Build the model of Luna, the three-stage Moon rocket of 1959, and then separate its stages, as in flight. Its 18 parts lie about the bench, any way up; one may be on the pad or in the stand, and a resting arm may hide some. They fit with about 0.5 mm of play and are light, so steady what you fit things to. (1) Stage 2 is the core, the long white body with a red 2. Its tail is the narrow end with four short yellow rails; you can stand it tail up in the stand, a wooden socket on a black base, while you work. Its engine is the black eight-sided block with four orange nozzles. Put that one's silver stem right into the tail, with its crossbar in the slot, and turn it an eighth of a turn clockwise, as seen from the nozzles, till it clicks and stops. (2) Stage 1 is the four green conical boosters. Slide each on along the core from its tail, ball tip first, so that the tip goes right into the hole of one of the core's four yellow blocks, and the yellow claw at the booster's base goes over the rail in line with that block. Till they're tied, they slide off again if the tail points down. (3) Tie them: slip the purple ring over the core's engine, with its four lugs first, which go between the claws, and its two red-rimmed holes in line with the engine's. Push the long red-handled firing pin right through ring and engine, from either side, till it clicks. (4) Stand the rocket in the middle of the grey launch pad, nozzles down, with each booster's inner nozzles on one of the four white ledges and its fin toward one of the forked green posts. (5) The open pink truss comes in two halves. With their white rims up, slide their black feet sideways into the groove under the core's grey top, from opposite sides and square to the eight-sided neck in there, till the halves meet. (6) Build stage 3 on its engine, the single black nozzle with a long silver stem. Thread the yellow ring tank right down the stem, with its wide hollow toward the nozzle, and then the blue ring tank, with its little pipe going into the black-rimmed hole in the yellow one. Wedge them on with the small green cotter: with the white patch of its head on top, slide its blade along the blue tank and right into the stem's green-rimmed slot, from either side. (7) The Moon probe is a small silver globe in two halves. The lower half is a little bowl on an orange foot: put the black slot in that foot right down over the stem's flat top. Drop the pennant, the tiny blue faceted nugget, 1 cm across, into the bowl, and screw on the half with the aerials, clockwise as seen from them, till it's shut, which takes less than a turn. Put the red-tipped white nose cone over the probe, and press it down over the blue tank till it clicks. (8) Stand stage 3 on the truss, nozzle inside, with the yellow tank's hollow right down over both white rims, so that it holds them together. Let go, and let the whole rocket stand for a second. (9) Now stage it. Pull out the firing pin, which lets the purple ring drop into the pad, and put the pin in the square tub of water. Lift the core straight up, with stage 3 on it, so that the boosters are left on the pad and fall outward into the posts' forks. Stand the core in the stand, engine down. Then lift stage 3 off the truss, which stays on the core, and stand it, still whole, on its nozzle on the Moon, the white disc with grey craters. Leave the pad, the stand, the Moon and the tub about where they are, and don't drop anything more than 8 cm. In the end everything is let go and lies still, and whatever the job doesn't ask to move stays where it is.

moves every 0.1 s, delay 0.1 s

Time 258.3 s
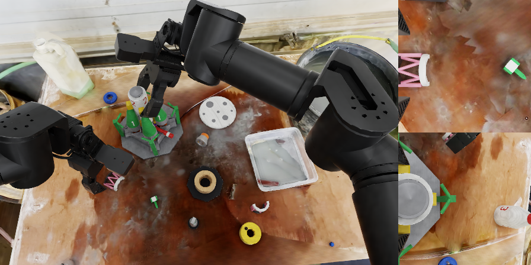C564 R458655347451586487475500597074e549587292 L435683304500600501456501410072e380581252

L499510497
L499508498
L500509500
L499509499
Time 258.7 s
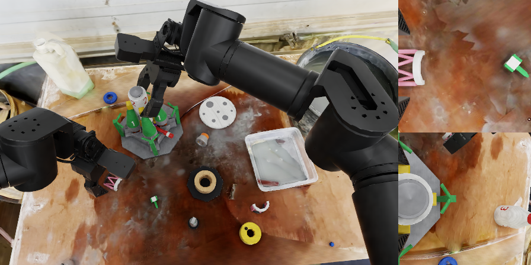C564 R458655347451587487475500597074e549587292 L435687303500600500456500410072e380582253

L499508499
L499508499
L500507498
L500506498
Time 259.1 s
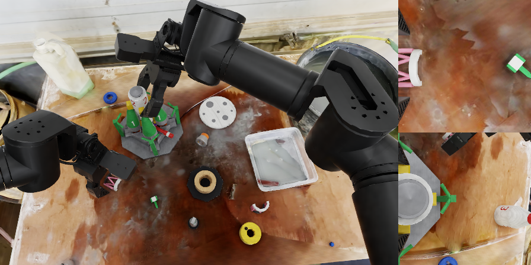C564 R458655347452587487475500597074e549587292 L435690303500600500456500410072e381584254

L500505499
L499504500500499500460
L499502500500499500460
L499501499500500501460
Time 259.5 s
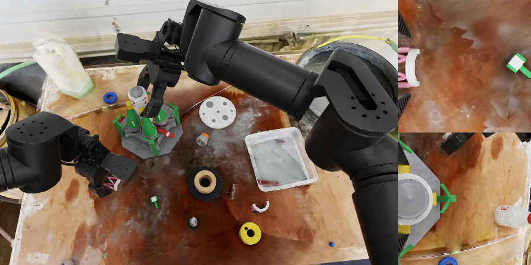C564 R458655347452587487475500597074e549587292 L435691303500600500456501410055e381584254

L499501499500500500460
L499501499500500500460
L499501499500500500460
L499501499500500500460
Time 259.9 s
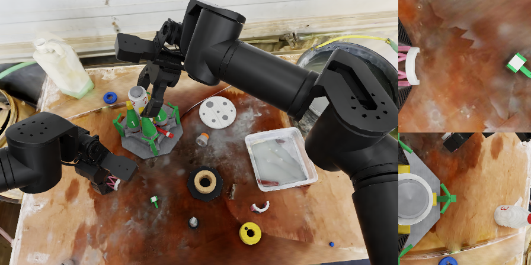C564 R458655347452587487475500597074e549587292 L435692303500600501456501410045e381584254

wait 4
L500488499
L500476500
L503469508500498494490
L506469514499496488490
L504471519499494485490
